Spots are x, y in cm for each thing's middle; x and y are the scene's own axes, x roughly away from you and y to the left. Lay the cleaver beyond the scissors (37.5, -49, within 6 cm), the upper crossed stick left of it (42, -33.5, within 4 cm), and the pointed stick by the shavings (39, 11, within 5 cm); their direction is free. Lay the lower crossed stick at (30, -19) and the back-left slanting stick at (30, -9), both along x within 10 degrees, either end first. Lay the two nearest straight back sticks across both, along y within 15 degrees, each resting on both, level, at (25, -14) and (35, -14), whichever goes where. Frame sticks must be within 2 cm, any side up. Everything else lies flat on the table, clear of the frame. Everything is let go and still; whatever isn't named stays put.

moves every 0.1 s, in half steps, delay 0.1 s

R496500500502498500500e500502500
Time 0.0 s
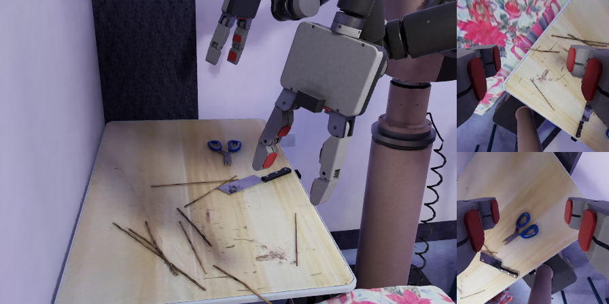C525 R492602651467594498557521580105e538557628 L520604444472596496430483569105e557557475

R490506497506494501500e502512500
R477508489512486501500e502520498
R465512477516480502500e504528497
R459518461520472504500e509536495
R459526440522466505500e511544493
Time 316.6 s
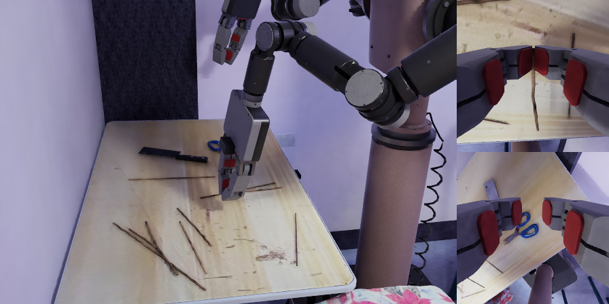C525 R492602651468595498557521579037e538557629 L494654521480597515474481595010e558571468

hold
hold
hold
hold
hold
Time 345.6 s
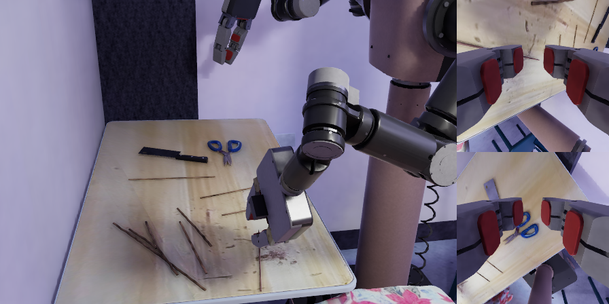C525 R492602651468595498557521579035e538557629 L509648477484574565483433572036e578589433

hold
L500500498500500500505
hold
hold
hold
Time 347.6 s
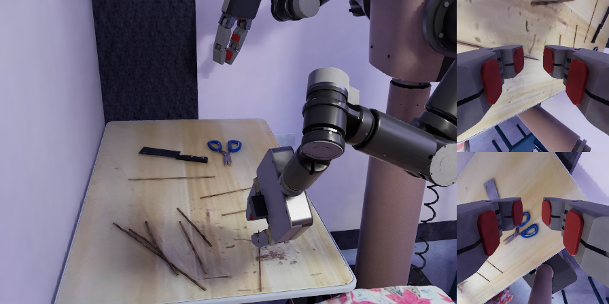C525 R492602651468595498557521579034e538557629 L509648477484574565483433572036e578589433

hold
hold
L500500500500500500505
hold
hold
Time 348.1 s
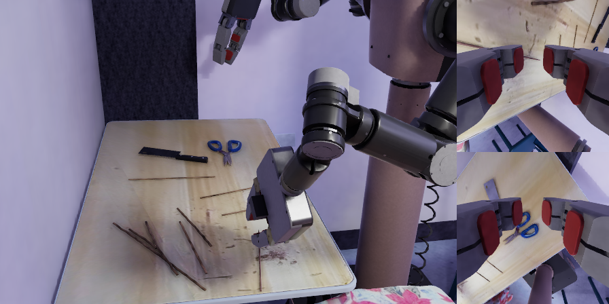C525 R492602651468595498557521579036e538557629 L509648477484574565483433572034e578589433

hold
hold
hold
hold
L500500502500500500505
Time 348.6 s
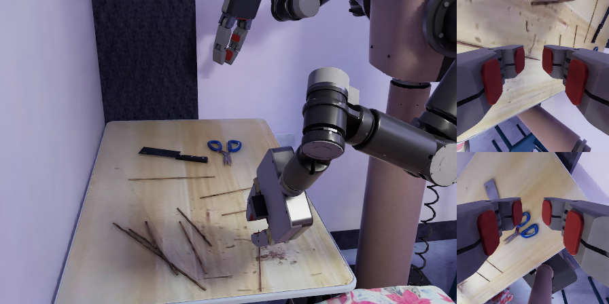C525 R492602651468595498557521579035e538557629 L509648477484574565483433572035e578589433

hold
hold
L500500500500500500505
hold
hold
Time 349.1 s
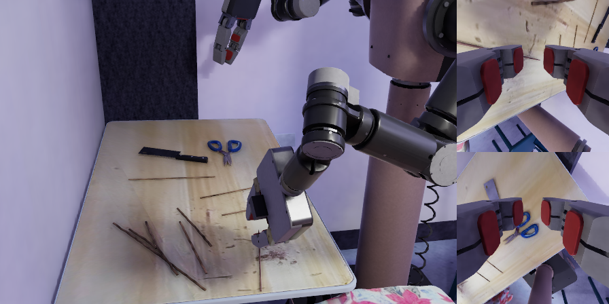C525 R492602651468595498557521579035e538557629 L509648477484574565483433572035e578589433

hold
hold
hold
hold
L500500500500500500505
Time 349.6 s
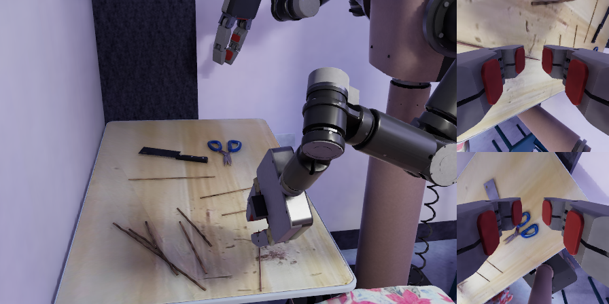C525 R492602651468595498557521579035e538557629 L509648477484574565483433572035e578589433

hold
hold
hold
hold
hold
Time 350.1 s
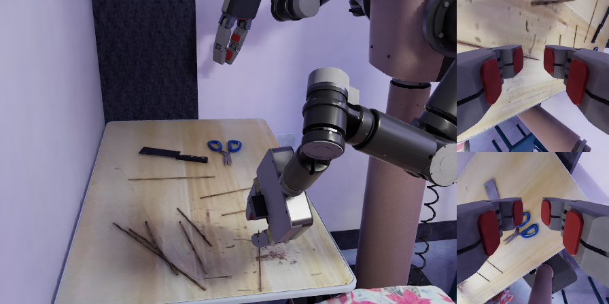C525 R492602651468595498557521579035e538557629 L509648477484574565483433572037e578589433

hold
L500500500500500500505
hold
hold
hold
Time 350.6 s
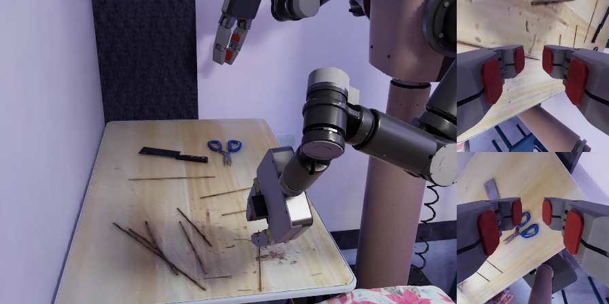C525 R492602651468595498557521579036e538557629 L509648477484574565483433572033e578589433

hold
hold
hold
L500500500500500500505
hold
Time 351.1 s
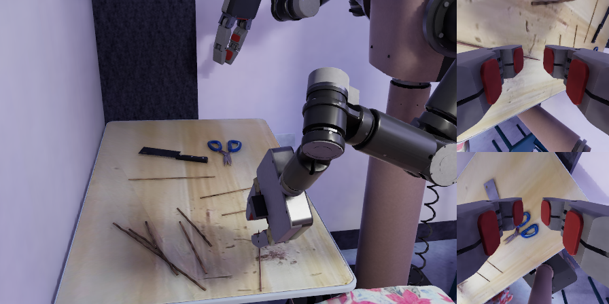C525 R492602651468595498557521579035e538557629 L509648477484574565483433572037e578589433

hold
hold
hold
hold
hold
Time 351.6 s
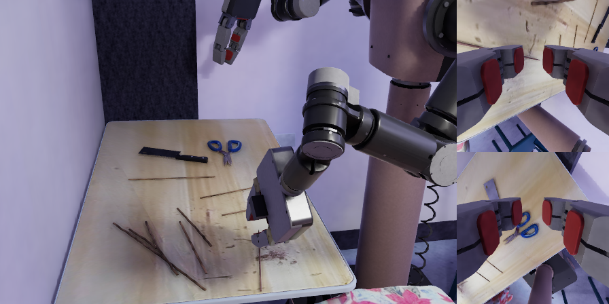C525 R492602651468595498557521579037e538557629 L509648477484574565483433572033e578589433

L500500500500500500505
hold
hold
hold
hold
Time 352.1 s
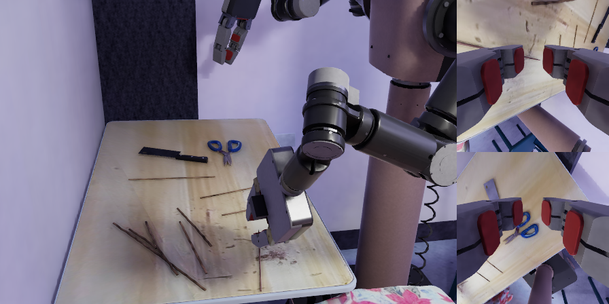C525 R492602651468595498557521579034e538557629 L509648477484574565483433572036e578589433

hold
hold
L500500500500500500506
hold
hold
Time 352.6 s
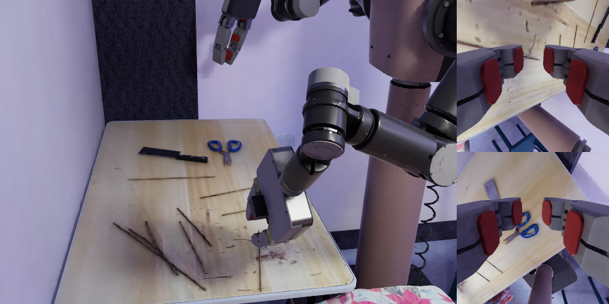C525 R492602651468595498557521579037e538557629 L509648477484574565483433572034e578589433

hold
hold
hold
hold
L500500500500500500505
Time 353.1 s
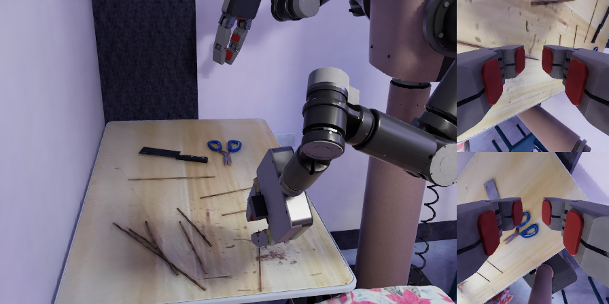C525 R492602651468595498557521579035e538557629 L509648477484574565483433572035e578589433

hold
hold
hold
hold
hold
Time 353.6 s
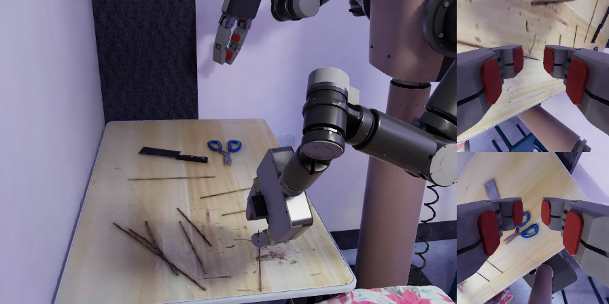C525 R492602651468595498557521579036e538557629 L509648477484574565483433572035e578589433

hold
L500500500500500500506
hold
hold
hold
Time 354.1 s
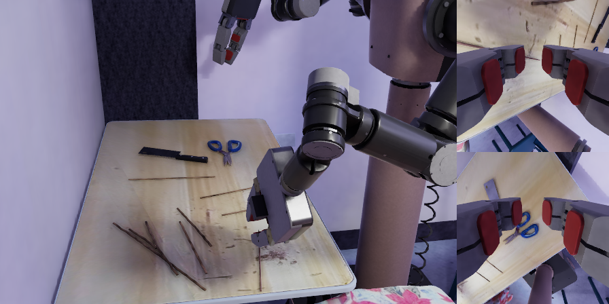C525 R492602651468595498557521579035e538557629 L509648477484574565483433572034e578589433

hold
hold
hold
hold
hold
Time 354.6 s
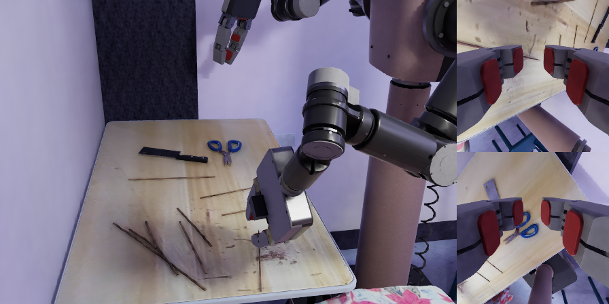C525 R492602651468595498557521579035e538557629 L509648477484574565483433572036e578589433

hold
L500500500500500500505
hold
hold
hold
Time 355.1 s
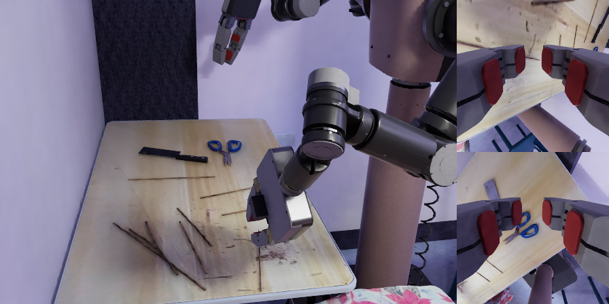C525 R492602651468595498557521579035e538557629 L509648477484574565483433572034e578589433

hold
hold
hold
hold
hold
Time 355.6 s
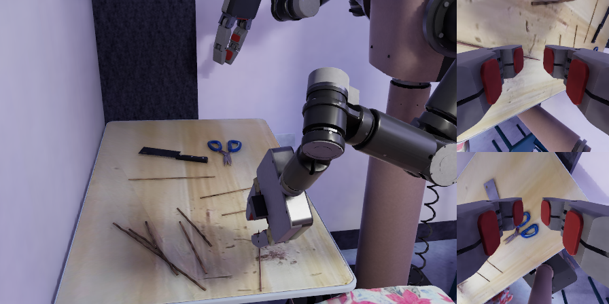C525 R492602651468595498557521579035e538557629 L509648477484574565483433572036e578589433

hold
L500500500500500500506
hold
hold
hold
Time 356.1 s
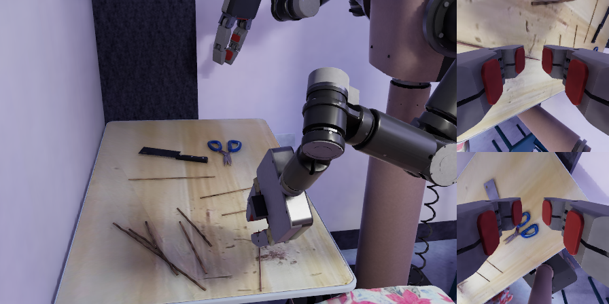C525 R492602651468595498557521579035e538557629 L509648477484574565483433572034e578589433

hold
hold
hold
L500500500500500500505
hold
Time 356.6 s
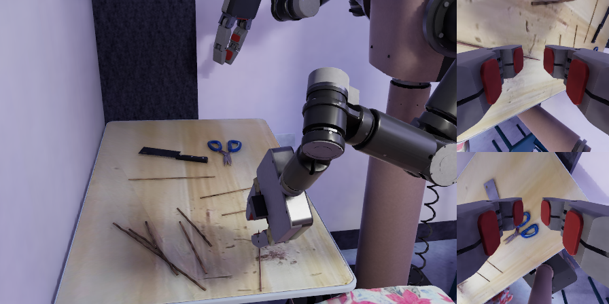C525 R492602651468595498557521579035e538557629 L509648477484574565483433572037e578589433

hold
hold
hold
hold
hold
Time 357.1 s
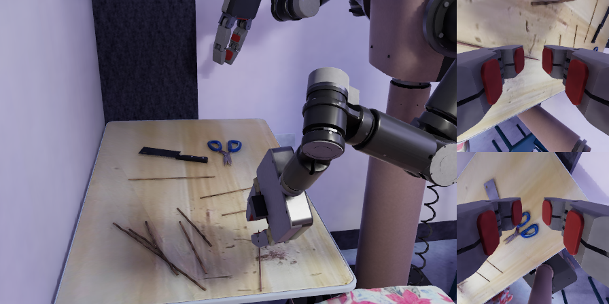C525 R492602651468595498557521579036e538557629 L509648477484574565483433572032e578589433

L500500500500500500506
hold
hold
L500500500500500500505
hold
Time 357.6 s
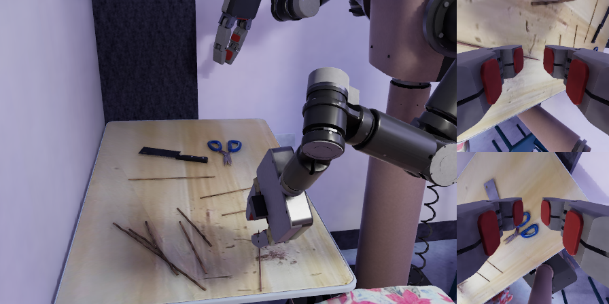C525 R492602651468595498557521579035e538557629 L509648477484574565483433572036e578589433

hold
hold
hold
hold
hold
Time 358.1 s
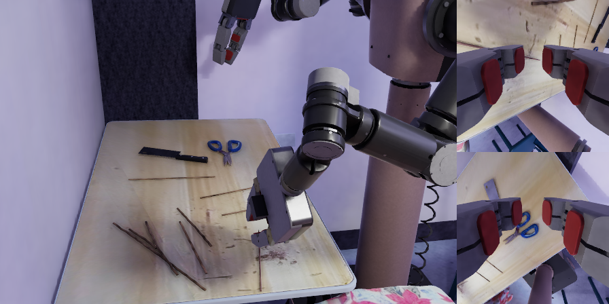C525 R492602651468595498557521579037e538557629 L509648477484574565483433572032e578589433

L500500500500500500506
hold
L491504507500498498500e495500505
L464514528499488496500e489504525
L431524554497476494500e482512550
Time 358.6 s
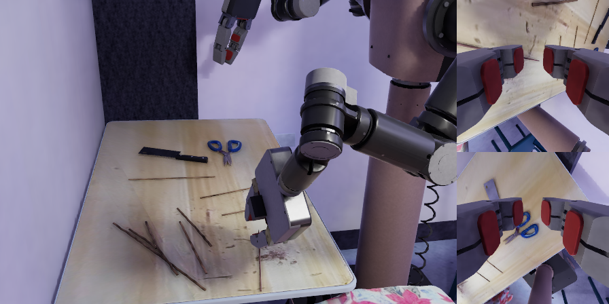C525 R492602651468595498557521579034e538557629 L507649478483575564480433572036e577589435

L408524577497472496500e475512569
L396514592498470498500e474508579
L393498600500468502500e478504584
L399480596501472506500e484502579
L421472583503480508500e488496563
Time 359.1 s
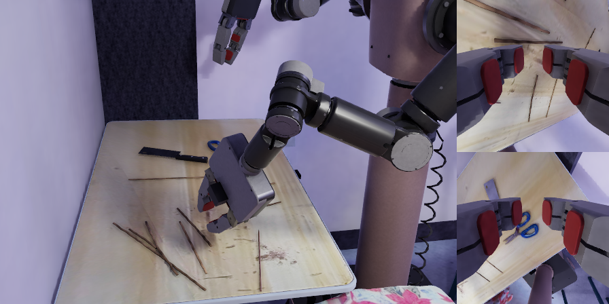C525 R492602651468595498557521579037e538557629 L481653499467576556459435564033e572591452

L453476553503488506506e493496539
L483490522e496498516
L498498504
hold
hold
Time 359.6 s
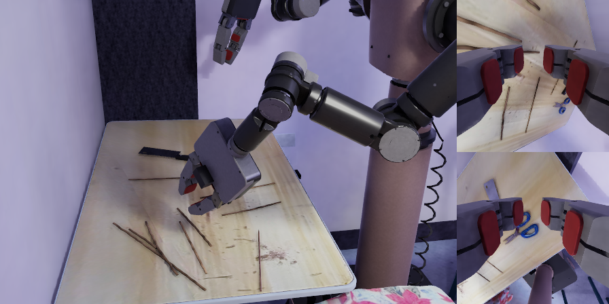C525 R492602651468595498557521579035e538557629 L473649508460574554457433560037e571590460

hold
hold
hold
hold
hold
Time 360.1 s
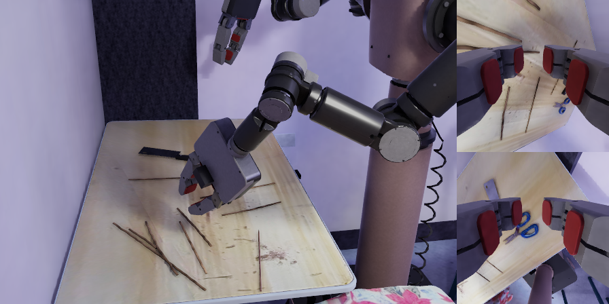C525 R492602651468595498557521579036e538557629 L473649508460574554457433560034e571590460

L500500500500500500505
hold
hold
hold
L500500500500500500505
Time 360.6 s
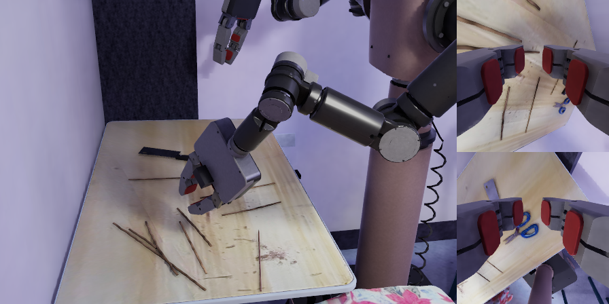C525 R492602651468595498557521579035e538557629 L473649508460574554457433560035e571590460

hold
hold
L500500500500500500505
hold
hold
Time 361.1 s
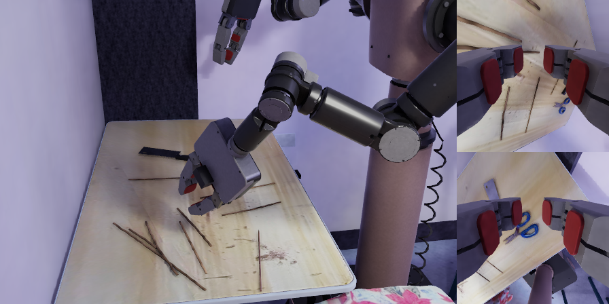C525 R492602651468595498557521579037e538557629 L473649508460574554457433560035e571590460

hold
hold
hold
hold
L500500500500500500505
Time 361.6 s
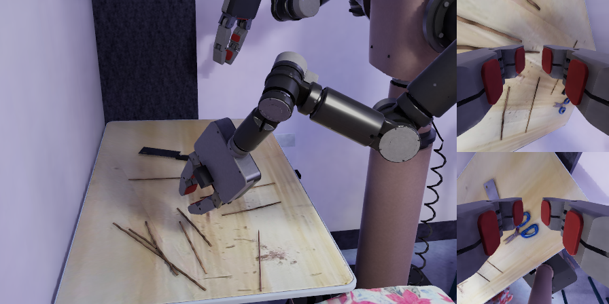C525 R492602651468595498557521579035e538557629 L473649508460574554457433560034e571590460

hold
hold
hold
hold
hold
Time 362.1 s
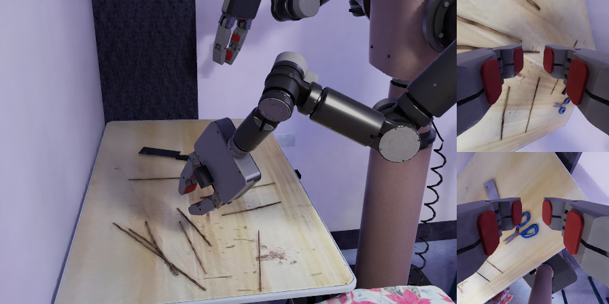C525 R492602651468595498557521579037e538557629 L473649508460574554457433560035e571590460

hold
L500500500500500500506
hold
hold
hold
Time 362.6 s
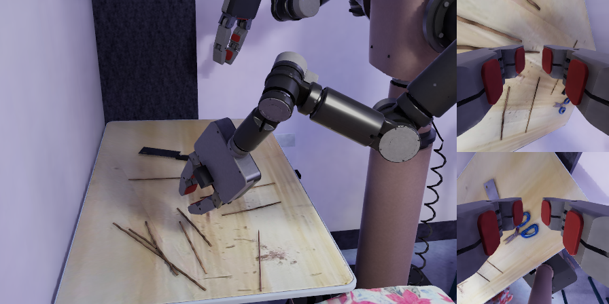C525 R492602651468595498557521579034e538557629 L473649508460574554457433560034e571590460

hold
hold
hold
L500500500500500500505
hold
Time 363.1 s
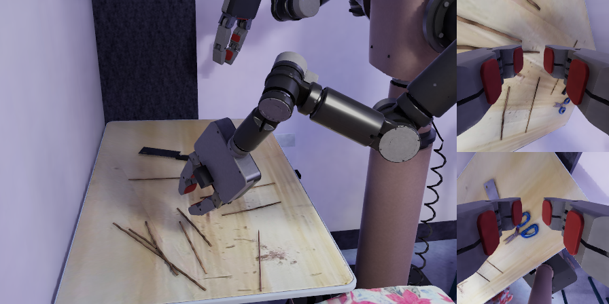C525 R492602651468595498557521579037e538557629 L473649508460574554457433560037e571590460

hold
hold
hold
hold
hold
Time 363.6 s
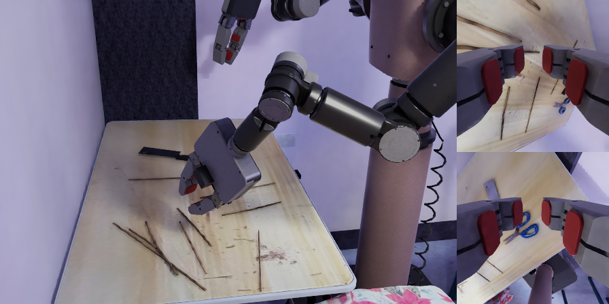C525 R492602651468595498557521579034e538557629 L473649508460574554457433560033e571590460

hold
hold
hold
L500500500500500500505
hold
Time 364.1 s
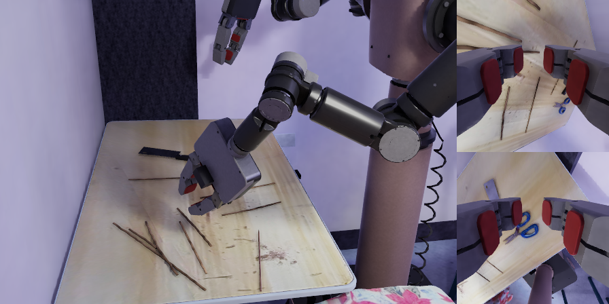C525 R492602651468595498557521579037e538557629 L473649508460574554457433560037e571590460

hold
hold
hold
hold
hold
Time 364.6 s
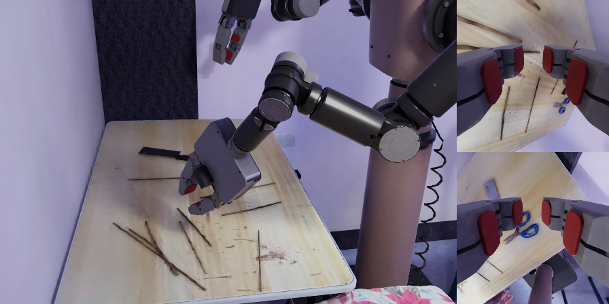C525 R492602651468595498557521579034e538557629 L473649508460574554457433560033e571590460

L500500500500500500505
hold
hold
hold
hold
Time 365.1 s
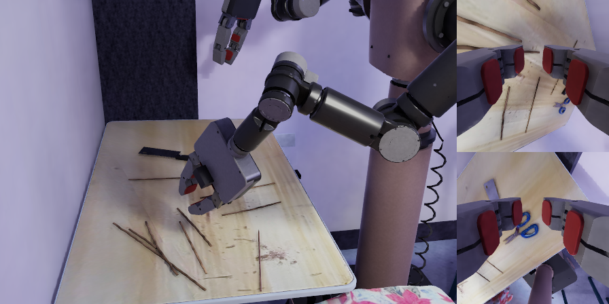C525 R492602651468595498557521579037e538557629 L473649508460574554457433560035e571590460

hold
hold
L500500500500500500506
hold
hold
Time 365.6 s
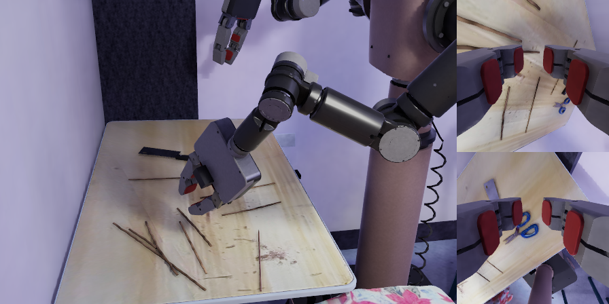C525 R492602651468595498557521579035e538557629 L473649508460574554457433560034e571590460

hold
hold
hold
hold
hold
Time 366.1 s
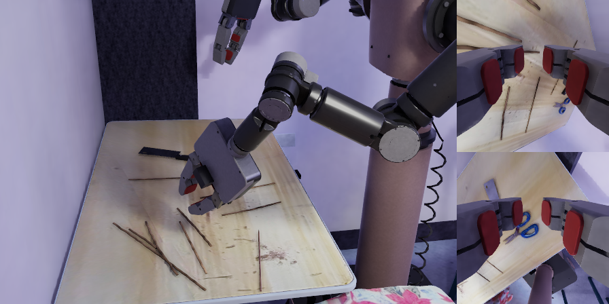C525 R492602651468595498557521579036e538557629 L473649508460574554457433560036e571590460

hold
hold
L500500500500500500505
hold
hold
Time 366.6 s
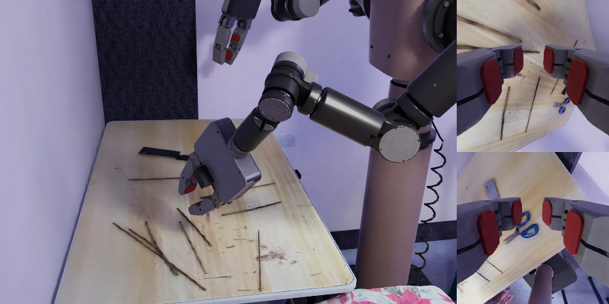C525 R492602651468595498557521579035e538557629 L473649508460574554457433560035e571591460

hold
hold
L500512500
L500524500
L500530500498500498505
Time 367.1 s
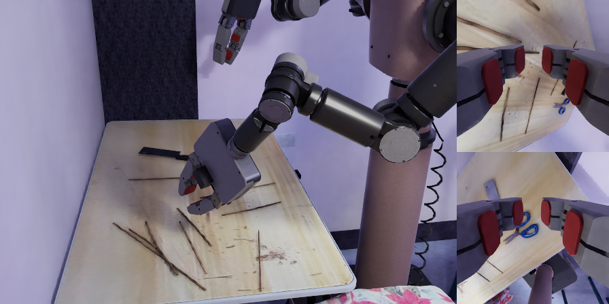C525 R492602651468595498557521579035e538557629 L472650508460574554457432560035e571591460

L500530500
L502530500
L502528500
L502528500
L502526496
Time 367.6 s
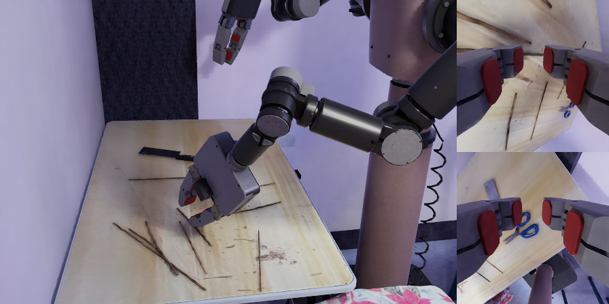C525 R492602651468595498557521579035e538557629 L472657508460574554456433560034e572592460

L505526493
L505516495
L502506498
L507502491
L515500480
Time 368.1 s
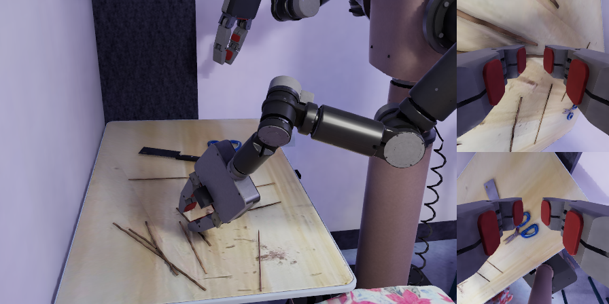C525 R492602651468595498557521579035e538557629 L473661507460574554457433560035e573593459

L517502474
L517502476
L517502476
L513502479
L511502479
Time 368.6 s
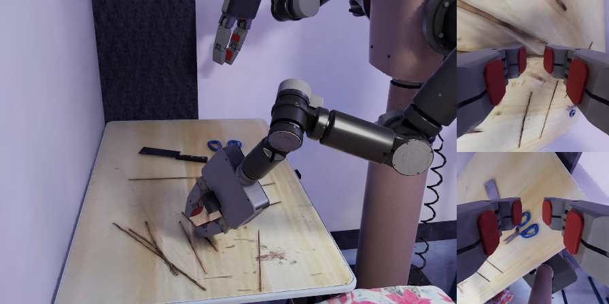C525 R492602651468595498557521579036e538557629 L477661502460574554456433560035e576596457

L511500475
R500502500500500500505 L506502481
R500502500 L506502481
L509500475
L510500471
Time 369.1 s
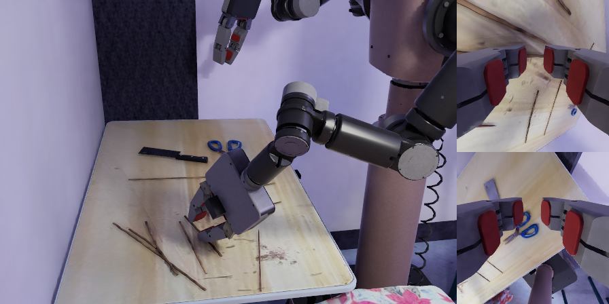C525 R492602651468595498557521579035e538557629 L479661496460574554456433560035e577597454

L511502473
L511502473
L509502475
L509502475
L511500473
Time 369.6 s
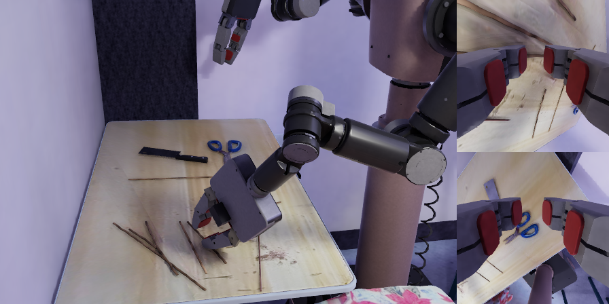C525 R492602651468595498557521579037e538557629 L481661490460574554456433560035e579597450

L512500471
L509500473
L509500473
L509502475
L509502475
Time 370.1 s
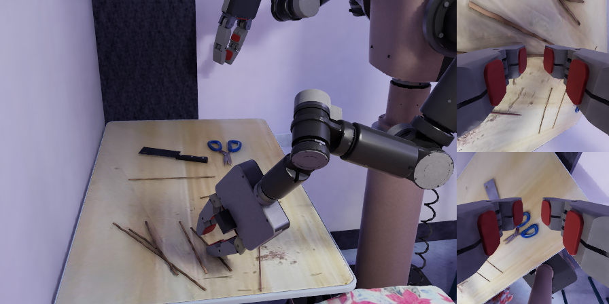C525 R492602651468595498557521579035e538557629 L484661483460574554456433560035e580597447

L509500473
L509500473
L511500473
L511500473
L509500475
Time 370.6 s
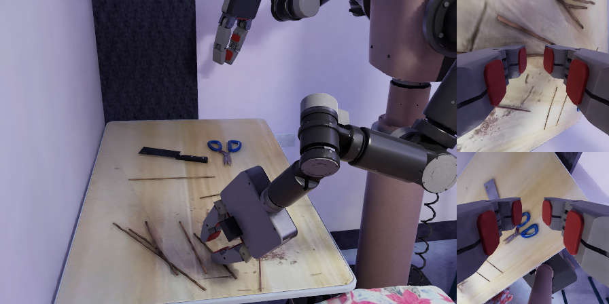C525 R492602651468595498557521579037e538557629 L487661476460574554456433560035e582597443

L509502475
L509502473
L509500473
L511500473
L512500471
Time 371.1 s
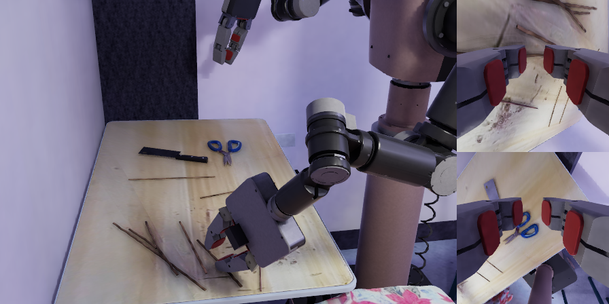C525 R492602651468595498557521579034e538557629 L489661469460574554457433560035e583597439

L509500475
L509500475
L509502473
L509502473
L509500473
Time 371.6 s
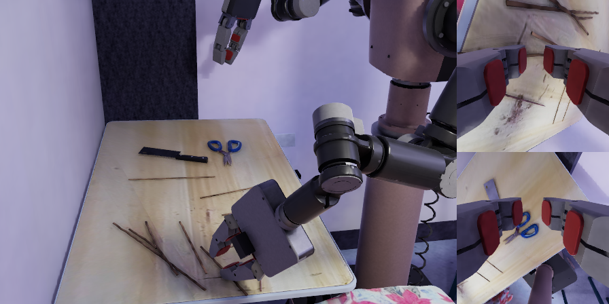C525 R492602651468595498557521579036e538557629 L492661463460574554457433560035e584596436

L511500473
L509500475
L509500475
L511500473
L512502471
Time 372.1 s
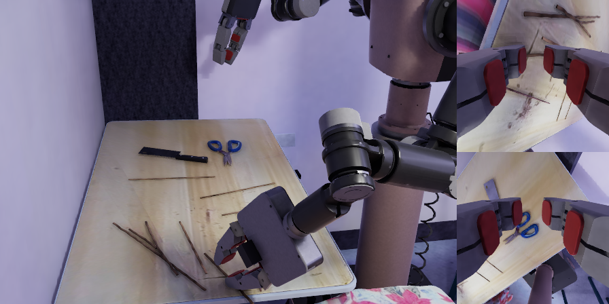C525 R492602651468595498557521579035e538557629 L494661456460574554456433560035e585594432

L510502471
L509500473
L511500473
L508500483
L500500484
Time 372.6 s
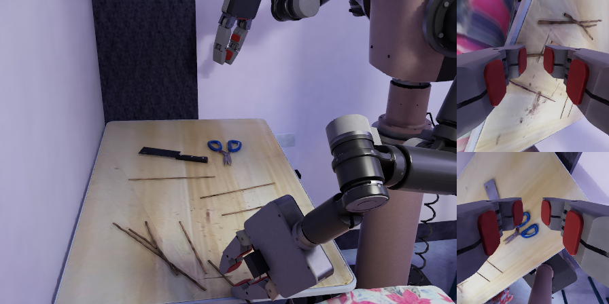C525 R492602651468595498557521579036e538557629 L497661449460574554456433560035e586592428

L497500479
L498502484
L499500492
L498486500
L496472503
